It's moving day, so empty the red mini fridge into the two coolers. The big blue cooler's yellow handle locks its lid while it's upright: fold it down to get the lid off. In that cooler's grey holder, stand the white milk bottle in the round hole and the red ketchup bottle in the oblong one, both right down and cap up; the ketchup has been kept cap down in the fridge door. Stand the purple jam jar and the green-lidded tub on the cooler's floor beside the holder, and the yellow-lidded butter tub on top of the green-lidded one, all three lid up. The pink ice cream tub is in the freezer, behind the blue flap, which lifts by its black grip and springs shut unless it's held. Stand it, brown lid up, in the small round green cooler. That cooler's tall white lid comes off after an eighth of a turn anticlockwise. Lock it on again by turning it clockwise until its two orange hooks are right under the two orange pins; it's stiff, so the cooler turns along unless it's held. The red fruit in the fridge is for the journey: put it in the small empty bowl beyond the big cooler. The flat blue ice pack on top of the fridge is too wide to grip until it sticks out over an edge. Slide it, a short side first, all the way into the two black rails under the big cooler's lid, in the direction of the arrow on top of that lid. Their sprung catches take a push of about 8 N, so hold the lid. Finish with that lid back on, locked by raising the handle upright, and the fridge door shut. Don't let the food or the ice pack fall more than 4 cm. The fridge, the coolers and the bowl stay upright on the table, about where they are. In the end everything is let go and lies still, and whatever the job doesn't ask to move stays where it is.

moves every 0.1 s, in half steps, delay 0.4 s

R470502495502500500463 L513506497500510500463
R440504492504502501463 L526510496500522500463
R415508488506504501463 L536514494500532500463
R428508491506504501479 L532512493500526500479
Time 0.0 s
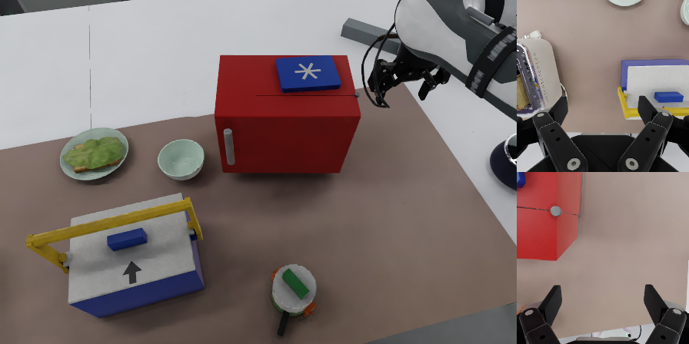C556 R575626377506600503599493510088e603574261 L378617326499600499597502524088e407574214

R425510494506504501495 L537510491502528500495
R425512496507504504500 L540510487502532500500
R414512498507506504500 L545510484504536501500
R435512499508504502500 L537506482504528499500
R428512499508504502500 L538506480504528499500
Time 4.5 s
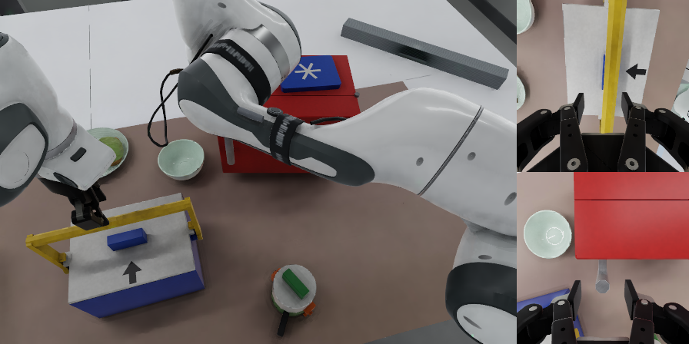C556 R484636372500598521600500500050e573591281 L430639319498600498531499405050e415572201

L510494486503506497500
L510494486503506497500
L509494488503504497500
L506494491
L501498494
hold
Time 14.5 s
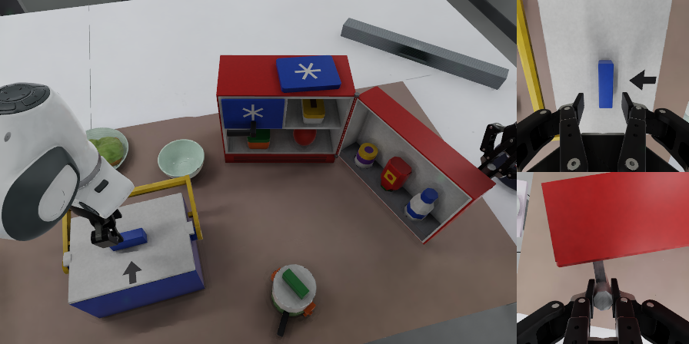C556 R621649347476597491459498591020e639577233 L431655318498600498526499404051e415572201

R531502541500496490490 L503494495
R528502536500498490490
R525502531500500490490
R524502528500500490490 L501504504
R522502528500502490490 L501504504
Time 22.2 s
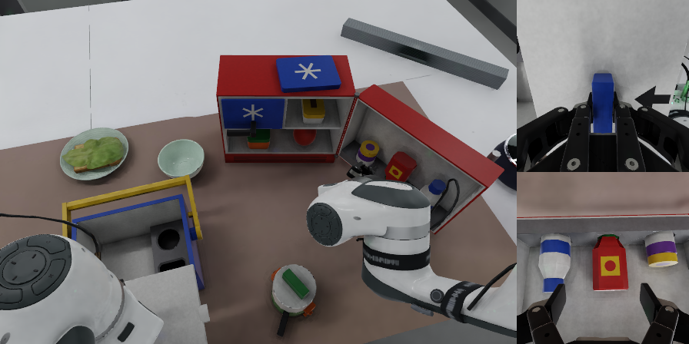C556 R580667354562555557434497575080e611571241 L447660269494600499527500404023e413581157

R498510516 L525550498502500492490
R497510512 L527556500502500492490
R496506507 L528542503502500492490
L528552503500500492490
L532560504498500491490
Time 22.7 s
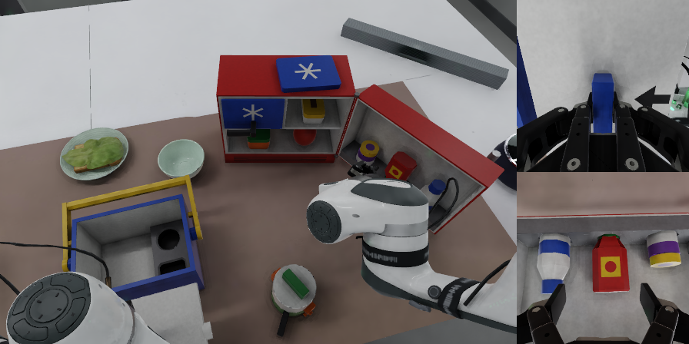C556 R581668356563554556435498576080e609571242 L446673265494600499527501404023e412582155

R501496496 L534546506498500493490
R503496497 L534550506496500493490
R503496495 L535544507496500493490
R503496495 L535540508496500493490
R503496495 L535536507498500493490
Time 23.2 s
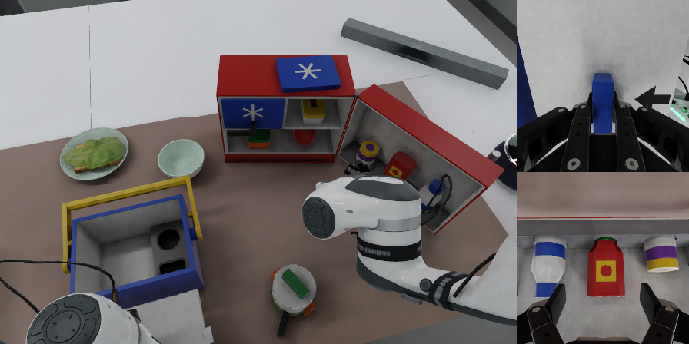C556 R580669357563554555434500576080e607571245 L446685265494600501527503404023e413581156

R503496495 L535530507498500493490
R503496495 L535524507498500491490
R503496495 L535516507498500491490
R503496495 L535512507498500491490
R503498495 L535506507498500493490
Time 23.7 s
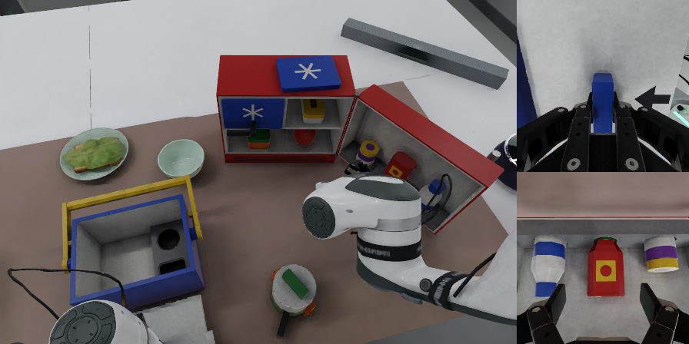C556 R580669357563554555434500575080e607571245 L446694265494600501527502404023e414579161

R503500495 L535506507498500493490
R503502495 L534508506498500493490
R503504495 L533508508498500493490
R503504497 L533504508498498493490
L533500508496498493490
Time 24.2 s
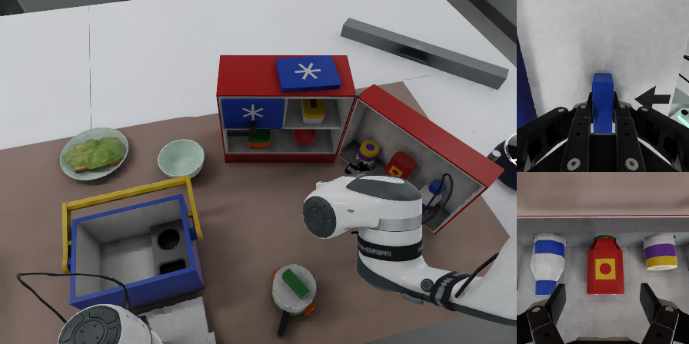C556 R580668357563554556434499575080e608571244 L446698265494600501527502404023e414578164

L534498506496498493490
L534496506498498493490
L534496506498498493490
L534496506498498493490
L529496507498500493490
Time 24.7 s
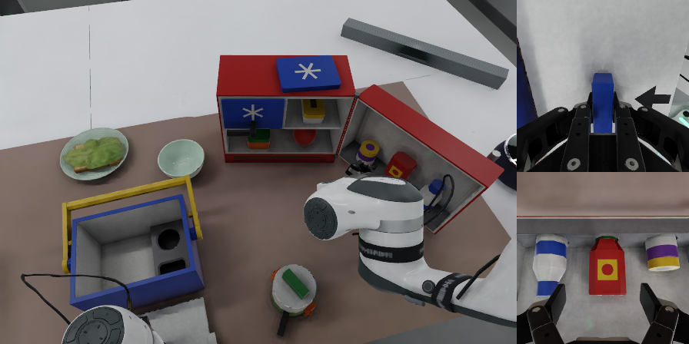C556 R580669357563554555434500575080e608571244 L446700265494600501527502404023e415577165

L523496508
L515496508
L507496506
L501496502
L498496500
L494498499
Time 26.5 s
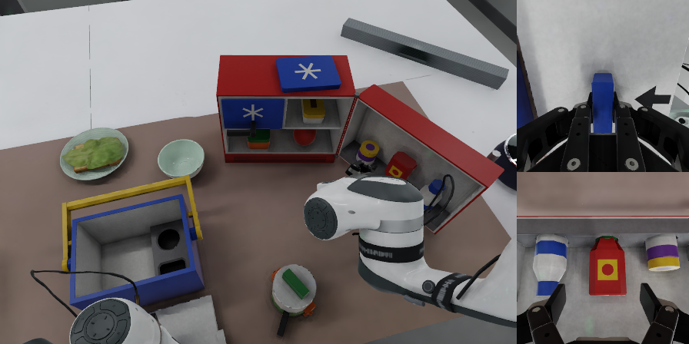C556 R581669357563554555434500575080e608571244 L451700266498600499527500404023e415576169

R539554553498498493500 L509502498500500500519
R535558550498498493500 L507504496500500502506
R535560550499498494500 L505506495
R521544542 L499476496
R508530533 L493446496
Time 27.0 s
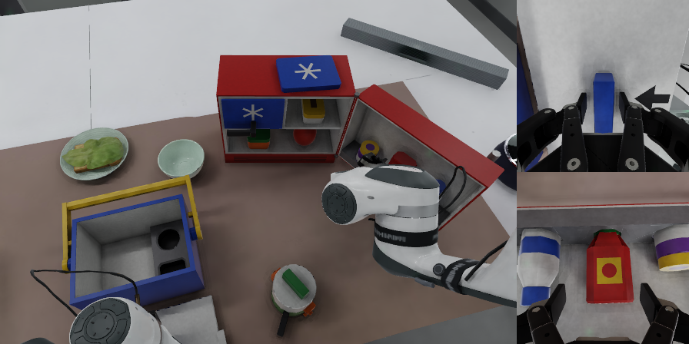C556 R590672365562556555435498576080e608571247 L451699266498600500527500404051e415576169

R498516524 L491418504497494497500
R492510523 L487400511497490495500
R493508521 L485416513497490495500
R493508519 L489426528492482490500
R494508515 L492434543487474487500
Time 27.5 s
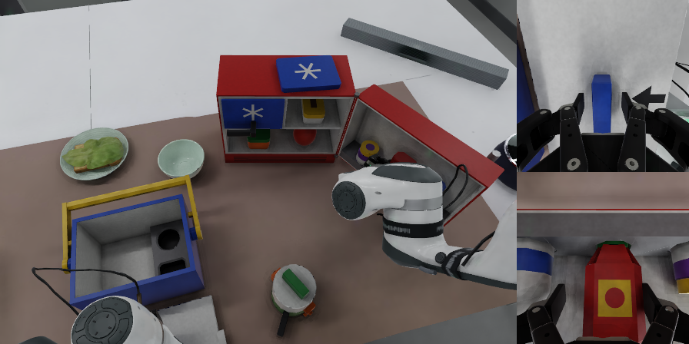C556 R595679368563556554435500576080e605572252 L452695266498600499527499404051e415577167

R496504509 L494448544484474488500
R497500505500500500460 L497448555481470485500
R500496500500500500460 L503448564478466482500
R501494496500500500460 L502462558479472485500
R501496494500500500460 L502462566477470484500
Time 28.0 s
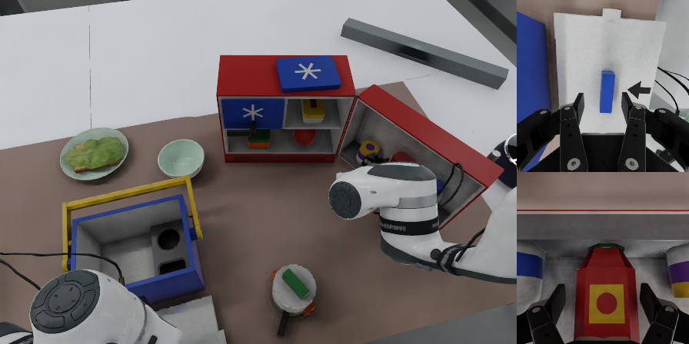C556 R594680371563555555434500575080e604572254 L452679270506600497536495407051e413578163

R501496494500500500460 L505460573476466482500
R501496494500500500460 L503470563479472485500
R501496494500500500460 L501468570477470484500
R501496494 L504466575474466481500
R501496494 L499476564479472485500
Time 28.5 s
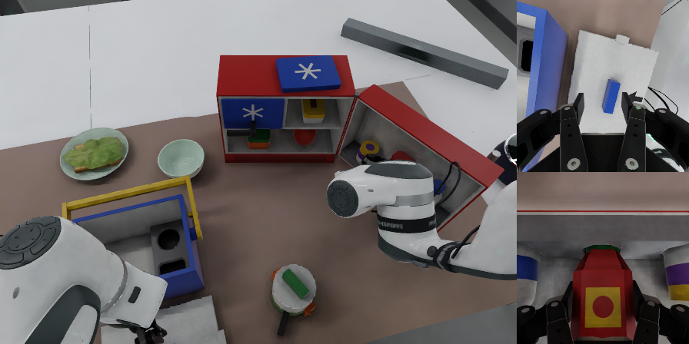C556 R594680372563554555434500576059e603572255 L454668279518598491551483416051e414575171

R501474494 L499472574477470484500
R501454494 L501470581474464481500
R495434488 L505466590473460477508
R490420483 L505466600471458476508
R467422465 L504470604471458476508
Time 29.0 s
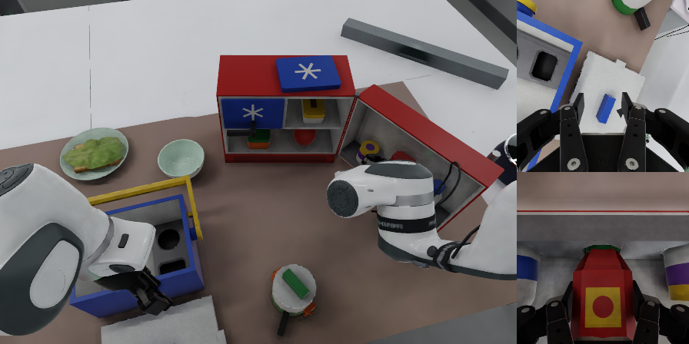C556 R594680372563554555434500575059e604572254 L457660289532594487561469427051e414573182

R448430450498500501490 L503474606469458476500
R455452456 L496490583475470484500
R447468454501500504490 L493496579477474484500
R441478453504500509490 L496498577477472484500
R445484454503502511490 L495498573477472486500
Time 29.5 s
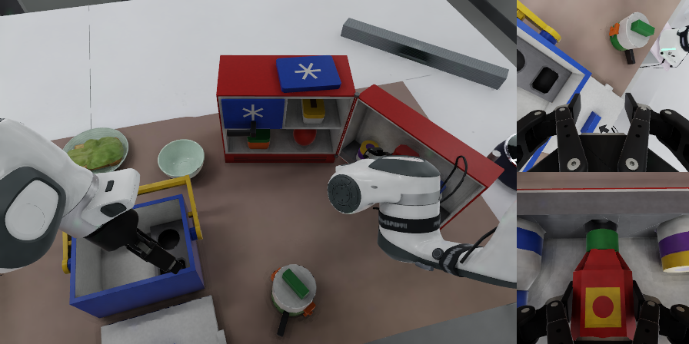C556 R591670369563554556434498576059e606571249 L462650303550585486570450450059e414572194

R435492455511504521490 L495498581475470484500
R428500458520506529490 L497496590474466481500
R446504466516506527490 L492502576479474485500
R438510466517504531490 L492508584477472484500
R431514469520502538490 L496508592474468481500
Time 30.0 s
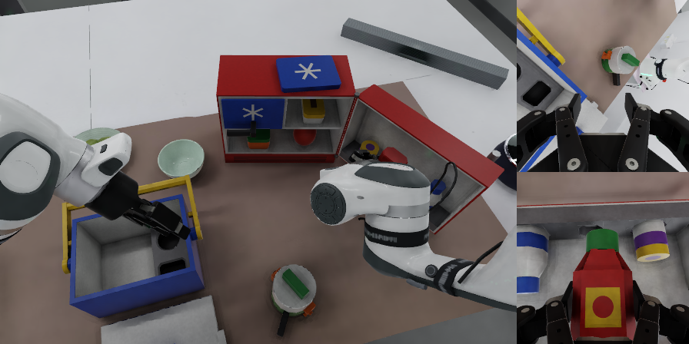C556 R578666363559555559434492574059e607571245 L465645314562578487571438467059e413573205

R447510473515502530490 L491512578479474485500
R439508471519502533490 L491514588477470484500
R430506473522500536490 L495514598476466482500
R418504472525500543490 L490518582481472487500
R414502471526498545490 L483524562485482492500
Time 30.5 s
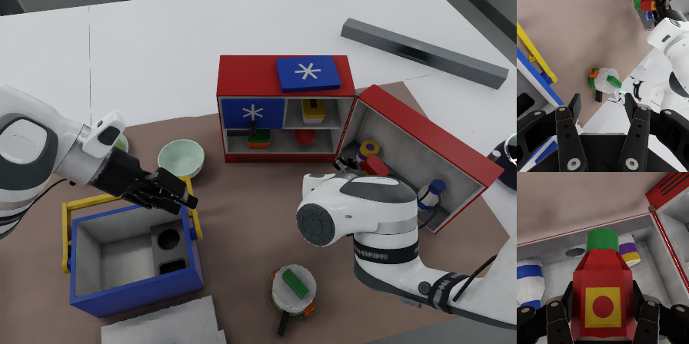C556 R565668359550557565439470573059e607571243 L469641325573568490566427486059e413574214

R414500471526498547490 L477528544490490498500
R414498471526498547490 L476526533492492500500
R416494472525498549490 L475526529494492501500
R418492472523498549490 L475526527494494501500
R420490472523496551490 L478526523496494501500
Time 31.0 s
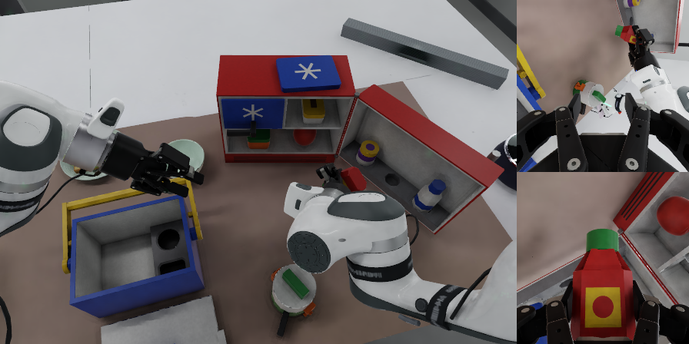C556 R550670355536558573451445568059e606571242 L471640334579561494561421500059e412576220

R420490474521496550490 L485520519
R422488473521496550490 L493510511
R422486473518496552490 L501502504
R422484475516494551490 L502496499
R422484475516494551490 L501496496
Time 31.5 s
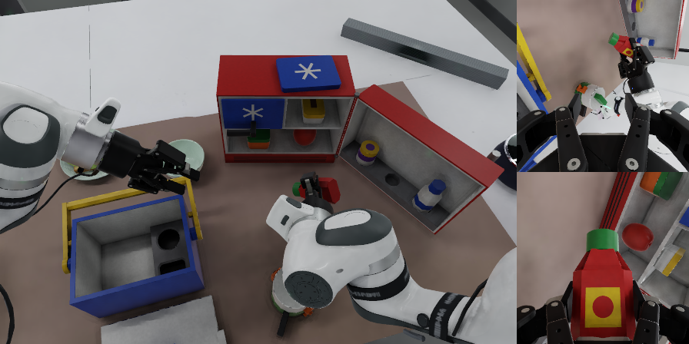C556 R533670351517554582472422557059e605571241 L468643337579561495561421504059e412577223

R423484477514494551490 L501498494
R422484475514494551490 L501500494
R421486477512492552490 L501500494
R421486479512492552490 L501500494
R423486479510490552490 L501500494
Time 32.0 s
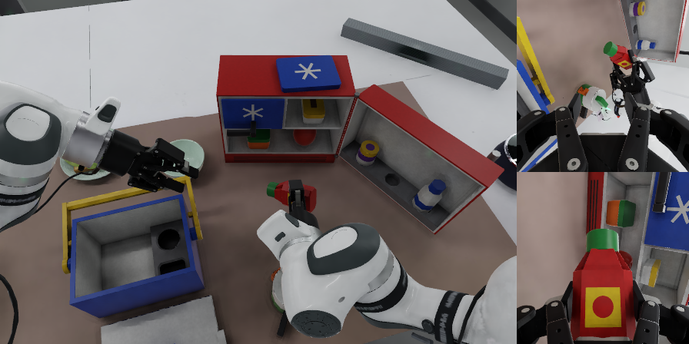C556 R519667346497545589498411545059e604571241 L468643338579560495561421504059e412578224

R422484481510490552490 L501500494
R422478483510490552490 L499500494
R423472486512492552490 L499500494
R440478492508494537490 L499500496
R444478495508494533490 L499502496
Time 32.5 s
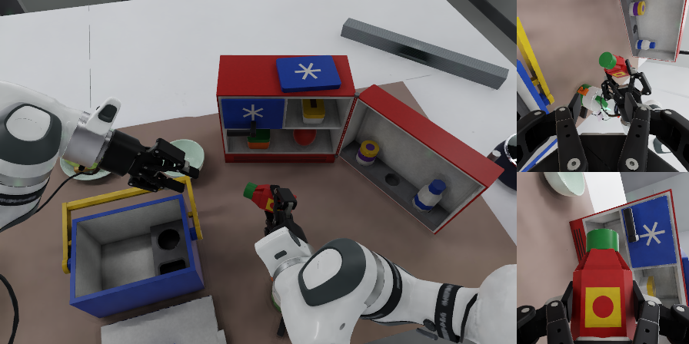C556 R505663341478533592526411538059e603571241 L468643338579560495561421504059e412578224

R445478497507494532490 L499502496
R445476497507494532490 L499504496
R455484499505496524490 L499504498
R459486500505496522490
R462486503505496520490
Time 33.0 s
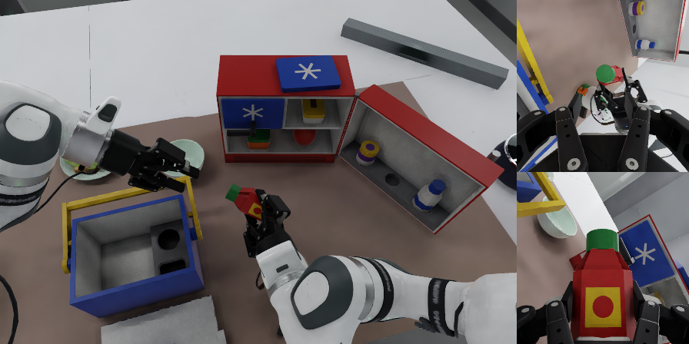C556 R496660338466521592546418536059e601571242 L468643338579561495561421504059e412577224

R462486503505496520490
R465488502504496517490
R465488502504496517490
R465488502504498517490
R467488502504498517490
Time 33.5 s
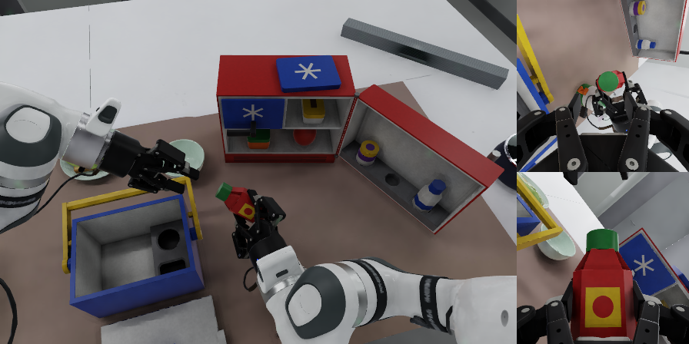C556 R492657336461514591555424535059e599572243 L468643338579561495561421504059e412577224

R470492503503498513490
R476494505502498509490
R480496505
R482494506
R482494506
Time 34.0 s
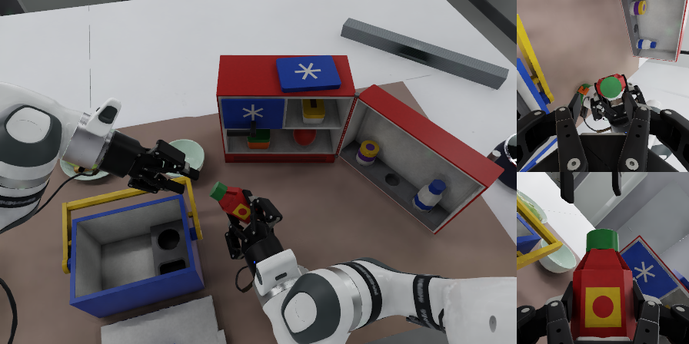C556 R488656335458508590561428535059e597572243 L468643338579561495561421504059e412577224

R482494506
R484498506
R488500505
R495502505
hold
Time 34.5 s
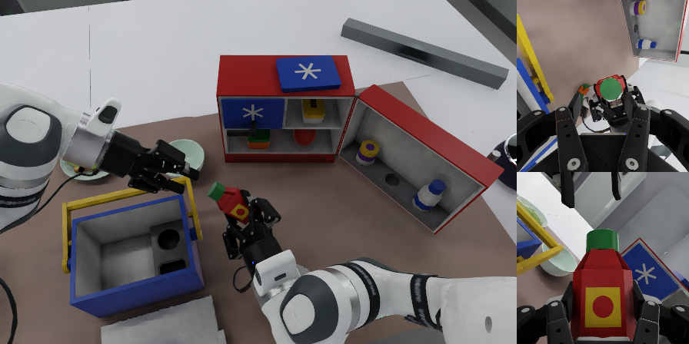C556 R487655336458507590562429535059e597572244 L468643338579561495561421504059e412577224

hold
R504498501
R504498499
R504498499
R504498499
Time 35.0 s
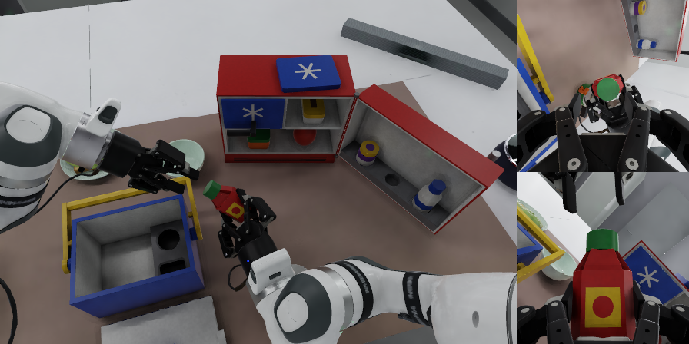C556 R485656336457507590562430535059e595572245 L468643338579561495561421504059e412577224

R502498499
R502498499
R502498499
R502498499
R502498499 L516504500
R502498499 L531510499499500498500
R502498499 L541512500
R502498499 L537514499
R502498499 L533518500497498495500
R502498499 L527520500495498495500
R502498499 L524522502495498495500
R502498499 L524520504495496495500
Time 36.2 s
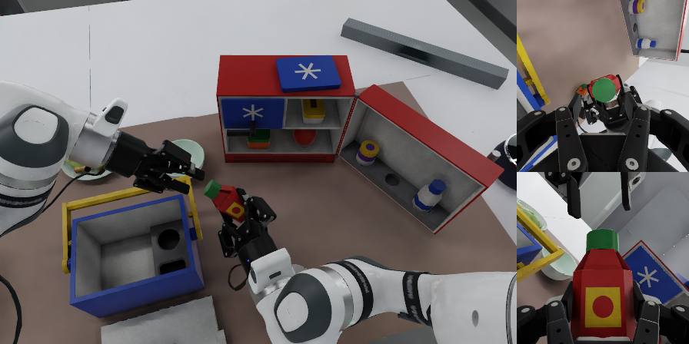C556 R486656336458507590562430535059e595572245 L472643337579561495562421503059e412577224

R502498499 L525520506498496493500
R502498499 L527518507498496493500
R502498499 L525516506498496493500
R502498499 L521512505498498493500
L515508506496498493500
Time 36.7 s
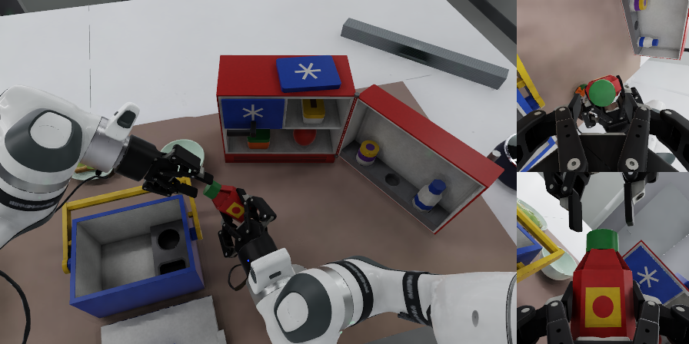C556 R486656336458507590562430535059e595572245 L475646336578562494562422503059e413577224

L513506507496496493500
L511506507496496493500
L511506507496496493500
L509506506498498493500
L505506505499498496460
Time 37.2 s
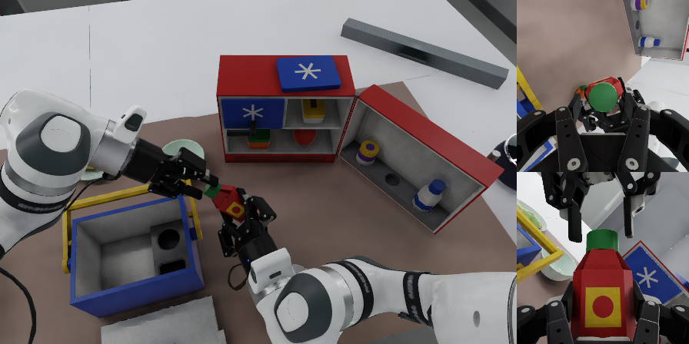C556 R486655336458507590562430534059e595572245 L477647336578562494562422503059e414578224

L503502503500500498460
L502500500502500499460
L500496500502500500460
L498498500502500500464
L498498500502500500464
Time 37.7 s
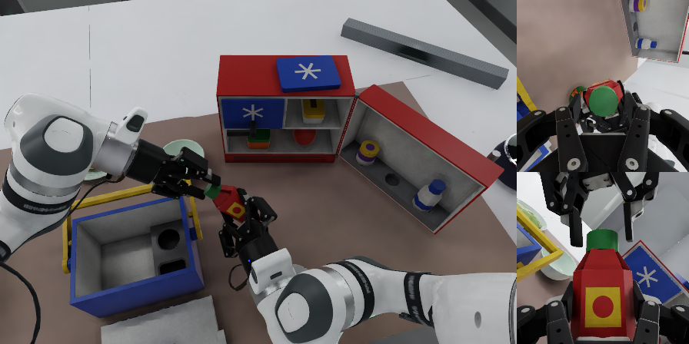C556 R486655336458507590562430534059e595572245 L478648337580560494560420506043e414578225

L498498500502500500464
hold
hold
L496498499
L496498499
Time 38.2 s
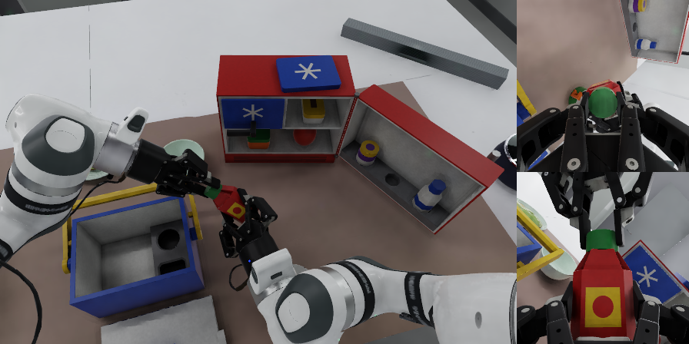C556 R486655336458507590562430535059e595572245 L479648337580559495560420506037e414578225

L496498499
L496498499
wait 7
R500502500498500500523
R500502500498500500523
R500502500498500500523
R500504500498500500517
R502506500 L505496495
R501506502 L510494494
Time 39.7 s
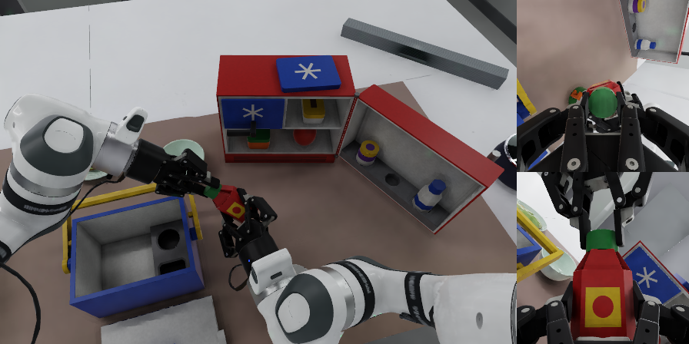C556 R486655336457506590562430535065e596572245 L478648337580560495560420505037e414578225

R501506502 L510494494
R501506502 L510494494
R501504502 L507494496
R503504503 L505494497
R503504503 L502494499
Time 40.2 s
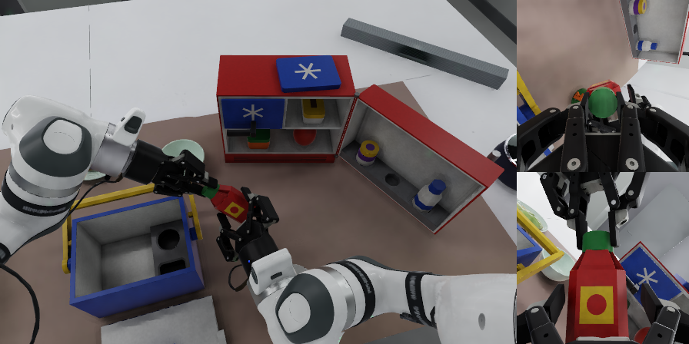C556 R486655336457507590562430535082e596572245 L478649338580560496560420504037e414578225

R503504503 L500496500
R516502477 L481482502
R531500450 L464470504
R531500448 L462472505
R550494436501506502487 L451474490503500511490
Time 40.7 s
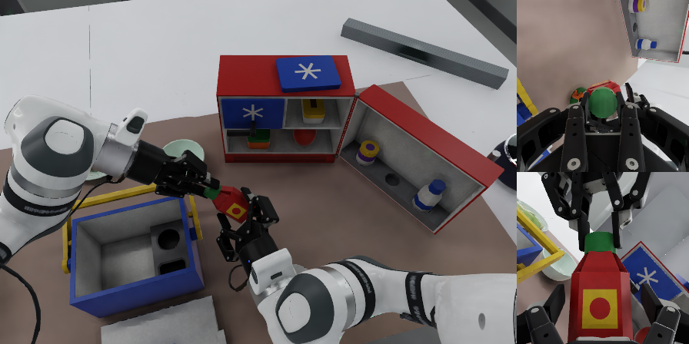C556 R486655336457507590562430535082e596572244 L478648337580560495560420505037e414578225

R569488434503512505487 L445480474506498524490
R565486444503512505487 L453486472506498524490
R580488468503520511500 L453486458509498529490
R594492494502530517500 L447494448512496536490
R583496506502528517500 L454502454511496531490
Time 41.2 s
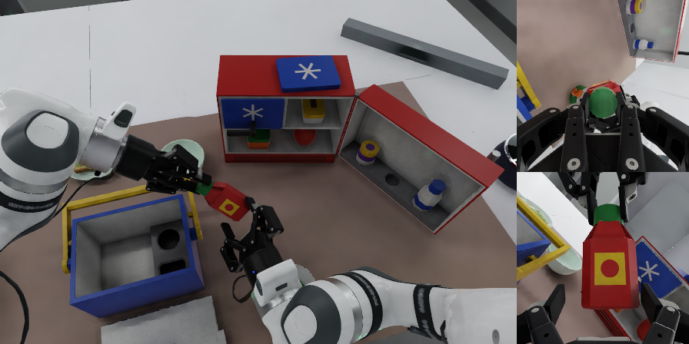C556 R490657329459510591563432536069e599572241 L473644336578562496562422504037e413577221

R586500509501530521500 L453502449514494534490
R590502511501534523500 L450502443517496539490
R579500507501530521500 L458506453514496534490
R583500506501530521500 L454502446516496535490
R591502508501534523500 L446502442518496537490
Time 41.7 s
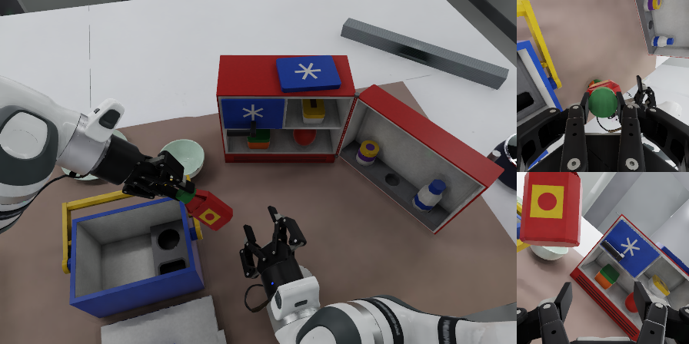C556 R503657328472509596573437527069e604571236 L466640329566575500575434501037e413574210

R579498505501528521500 L452506451517498533490
R585498506501530521500 L467506467513498522490
R593500508501534523500 L479508485509498513490
R584498508502530519500 L484512498506498508490
R590500510502532519500 L486514505504500507490
